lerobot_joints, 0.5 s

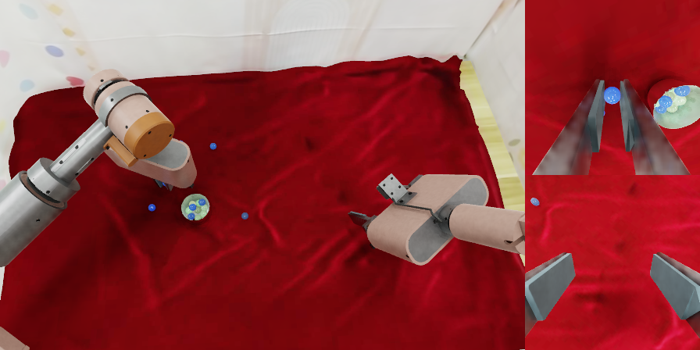R joints 116 -88 -108 -105 19 100 -11, 433 -142 113, 40 30 -87, 61 -79 1, 67. L joints -123 -87 138 -83 -26 103 -26, 512 216 48, 1 0 -100, -38 -92 0, 12. Camera 258 61 695, 37 -4 -93, -4 -100 2
{"right_j1.pos": 116.3, "right_j2.pos": -87.6, "right_j3.pos": -108.0, "right_j4.pos": -105.0, "right_j5.pos": 19.3, "right_j6.pos": 99.6, "right_j7.pos": -11.3, "right_grip.pos": 86, "left_j1.pos": -122.9, "left_j2.pos": -87.3, "left_j3.pos": 138.2, "left_j4.pos": -83.3, "left_j5.pos": -26.1, "left_j6.pos": 103.2, "left_j7.pos": -26.4, "left_grip.pos": 16}

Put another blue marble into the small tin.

{"right_j1.pos": 116.3, "right_j2.pos": -87.6, "right_j3.pos": -108.0, "right_j4.pos": -105.0, "right_j5.pos": 19.3, "right_j6.pos": 99.6, "right_j7.pos": -11.3, "right_grip.pos": 87, "left_j1.pos": -121.8, "left_j2.pos": -89.8, "left_j3.pos": 142.7, "left_j4.pos": -87.9, "left_j5.pos": -25.8, "left_j6.pos": 106.7, "left_j7.pos": -33.9, "left_grip.pos": 10}
